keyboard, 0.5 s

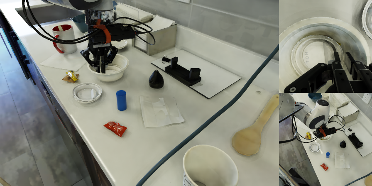R -144 370 587, -9 99 -8, -83 -12 -55, 18. Camera 406, 0 63 78, 100 1 0

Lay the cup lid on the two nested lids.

> x7
